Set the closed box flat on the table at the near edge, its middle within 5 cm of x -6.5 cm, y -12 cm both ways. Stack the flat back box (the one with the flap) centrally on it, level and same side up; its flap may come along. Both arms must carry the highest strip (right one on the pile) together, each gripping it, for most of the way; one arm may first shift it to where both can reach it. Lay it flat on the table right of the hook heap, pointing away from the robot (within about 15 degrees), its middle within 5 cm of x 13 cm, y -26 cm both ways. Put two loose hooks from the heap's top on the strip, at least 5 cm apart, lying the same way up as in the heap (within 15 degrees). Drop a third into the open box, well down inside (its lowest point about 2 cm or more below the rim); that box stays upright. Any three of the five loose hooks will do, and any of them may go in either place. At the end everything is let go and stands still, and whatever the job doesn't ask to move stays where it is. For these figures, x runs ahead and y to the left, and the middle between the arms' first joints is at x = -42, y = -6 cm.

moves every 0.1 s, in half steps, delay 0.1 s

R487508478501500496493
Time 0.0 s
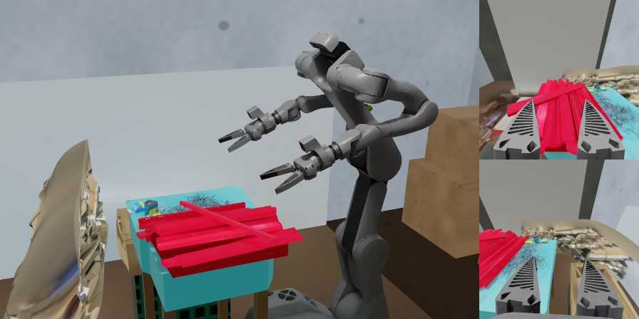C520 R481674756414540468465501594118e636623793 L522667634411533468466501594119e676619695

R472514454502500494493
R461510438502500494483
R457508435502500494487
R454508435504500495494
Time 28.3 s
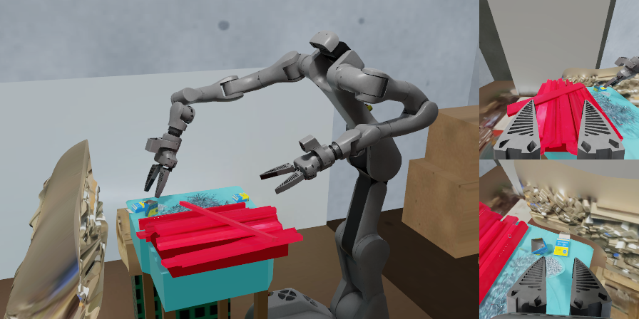C520 R410703697465589470438502578071e493625779 L522667634411533468466501594119e676619695

R480484490500504500500
R486490492500504500500
R489490492500504500500
R489492494
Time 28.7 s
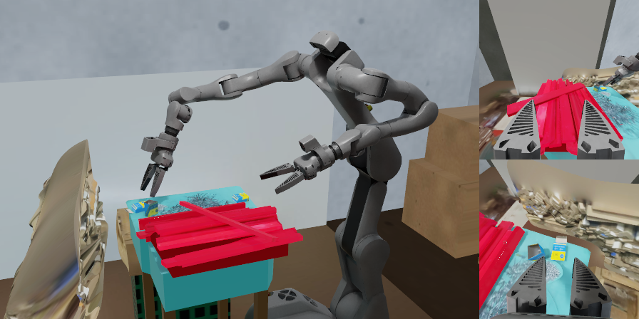C520 R407702696464589472440501580071e492623775 L522667634411533468466501594119e676619695

R489490492500504500500
R492490494
R496492492
R498492493
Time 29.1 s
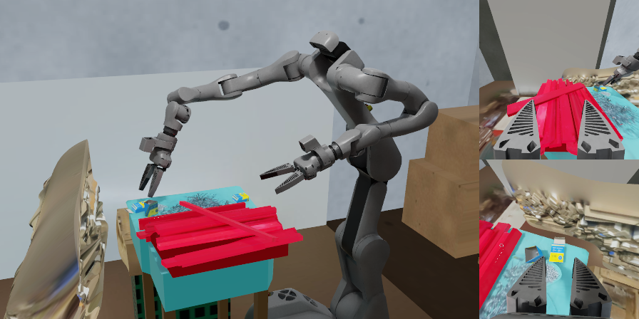C520 R406702696463589473442500581071e491622773 L522667634411533468466501594119e676619695

R499492494
R499492494
R498492496
R498492496
R499492494
R499492494
R499492494
R499492494
R499492494
R500492497
R500496497
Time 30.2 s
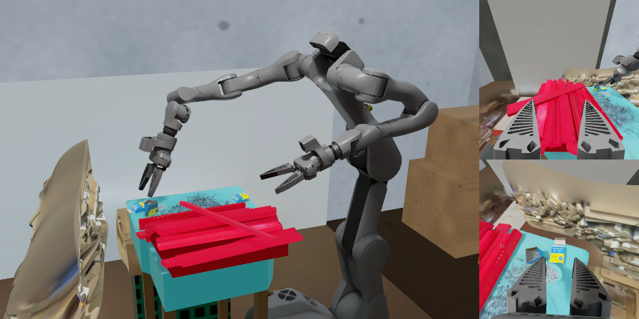C520 R406701695463589473442501581071e491622773 L522667634411533468466501594119e676619695

hold
hold
hold
R489520494500502500488
R481542488500506500488
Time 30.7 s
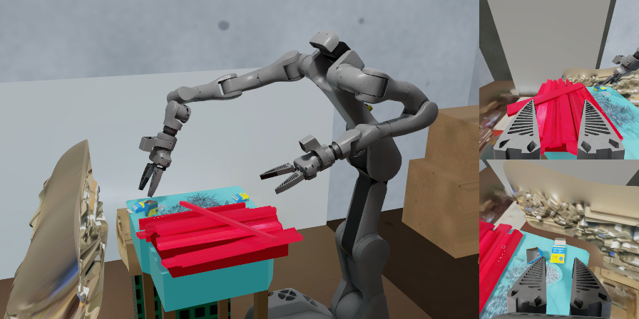C520 R405702695463589473442501582065e492622771 L522667634411533468466501594119e676619695

R476556482500506500494
R474560478 Le509496474
R479546482 Le510494470
R484528485
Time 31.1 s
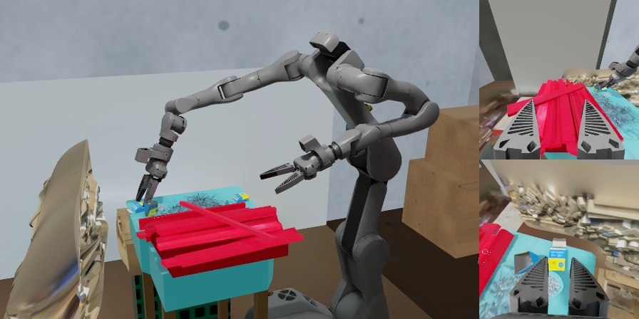C520 R401714692463589474444501583058e493623763 L522667634411532468466501594119e676619693

R490512493
R495502496
R497500500500500500460
R498500503500500500460
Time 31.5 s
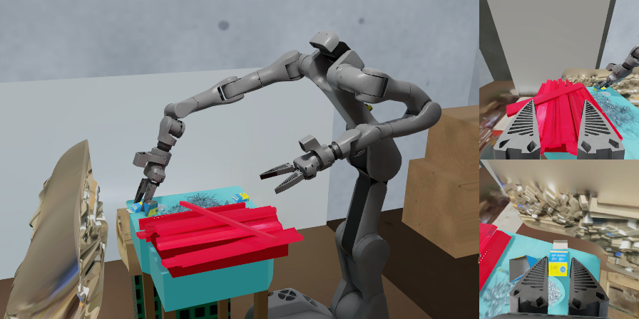C520 R400715690463589473444502583040e494622759 L522667634411533468466501594119e677619691

R498500503502500501460
R498500503502500501461
R498500503502500501461
hold
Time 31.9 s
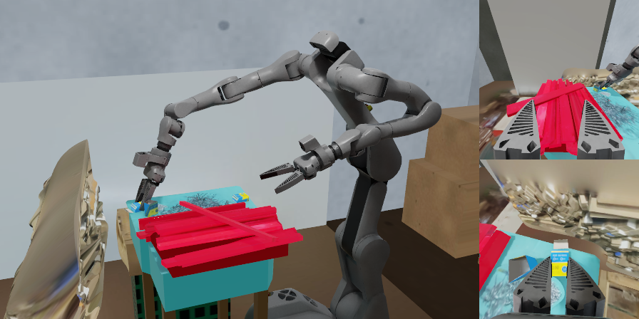C520 R400715691463589474445501583040e494622759 L522667634411532468466501594119e677619691

R502474501
R503446502
R510430507498498499490
R514428511
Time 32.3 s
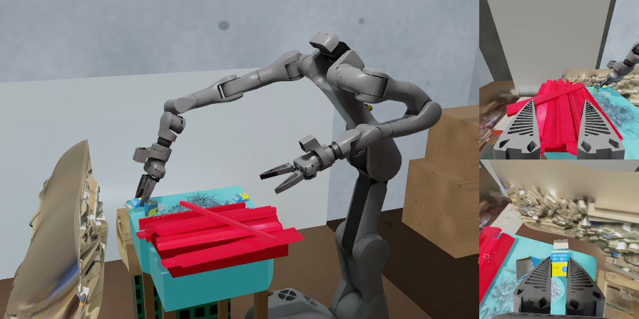C520 R401707690463589473444501583040e492621763 L522667634411532468466501594119e677619691

R513440512 Le505498486
R536462515502492501490 Le504498485
R560476517502488501490
R560496523501490498490
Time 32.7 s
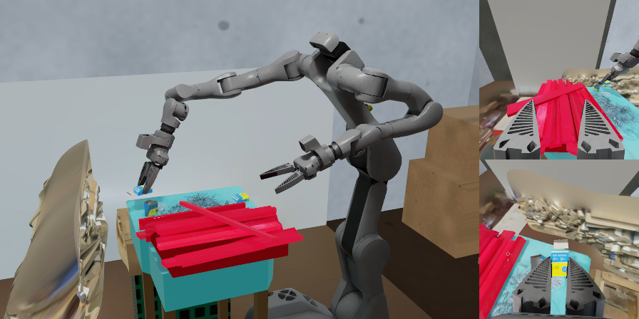C520 R407696691463588471440501580040e491621771 L522667634411532468466501594119e678618690

R562508524501490498490
R570510523501488498490
R579512525501486498490
R550512520501492498490
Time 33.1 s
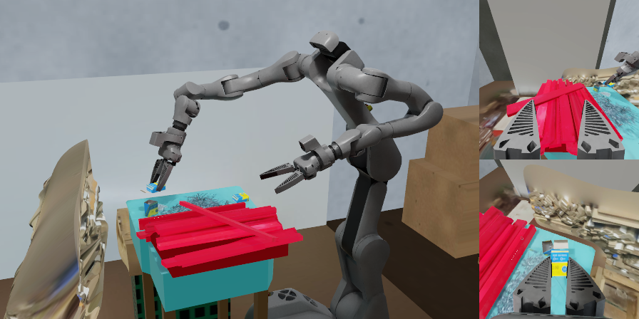C520 R420695694465588468434501575040e493625782 L522667634411532468466501594119e678619689

R550512520501492498490 L494502495500506500500
R563508520501488498490e508496556 L487504490500512497500
R578510523501486498490e511494566 L482506494500514497500
R540500517502494501490 L486500499501510498500
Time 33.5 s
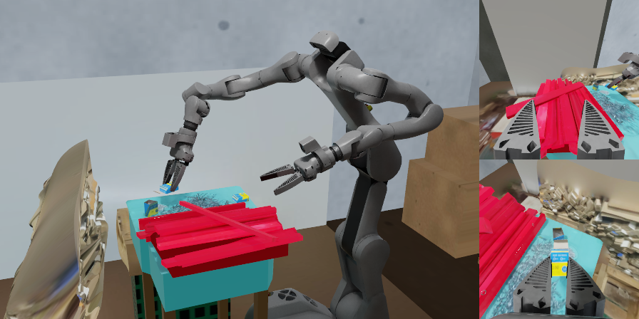C520 R432697697469589466428502570040e495627791 L521668632410533473472502596119e677621686

R540500517502494501490 L482502494500514497500
R564508518501490498490 L476506489501520496500
R577508521500488497490 L470506487500524497500e481542426
R544504515500492500490e508488539 L478504493498516499500e489524444
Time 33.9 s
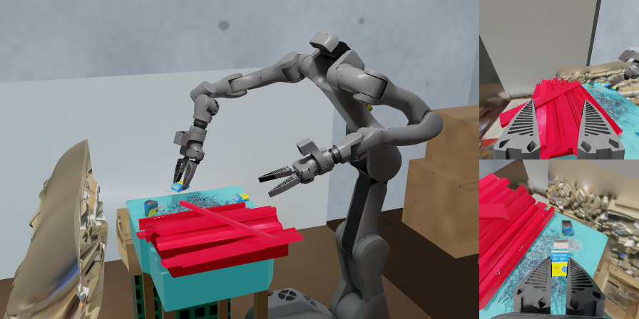C520 R443697699471589464424501565040e497626799 L517668629408535483483502599119e675627678

R545506517500492500490e508486539 L478504493498516496500
R556496515500490500490 L477508490501520496500
R570498517500488500490 L471506486501524496500
R546506515500492500490 L479504492500516497500
